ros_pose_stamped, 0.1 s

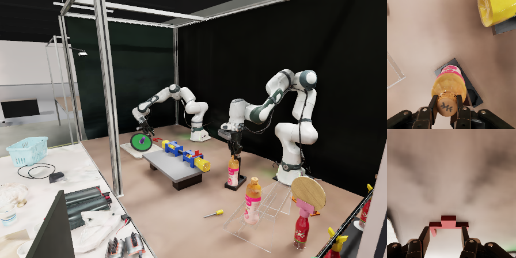R 370 -829 42, -24 67 -71, -94 -35 -1, 48. L 356 352 213, 0 0 -100, -23 -97 0, 30. Camera 1284 1222 755, -56 -78 -28, -82 58 0
right_pose: {position: {x: 0.3696, y: -0.8294, z: 0.0416}, orientation: {x: -0.759, y: 0.526, z: 0.314, w: 0.221}}
right_gripper: {position: 0.0483}
left_pose: {position: {x: 0.3555, y: 0.3516, z: 0.2134}, orientation: {x: 0.994, y: -0.114, z: 0.002, w: 0.001}}
left_gripper: {position: 0.0300}

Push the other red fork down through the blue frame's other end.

right_pose: {position: {x: 0.3625, y: -0.8194, z: 0.0328}, orientation: {x: -0.759, y: 0.527, z: 0.313, w: 0.218}}
right_gripper: {position: 0.0485}
left_pose: {position: {x: 0.3526, y: 0.3528, z: 0.2114}, orientation: {x: 0.994, y: -0.113, z: 0.002, w: -0.001}}
left_gripper: {position: 0.0001}
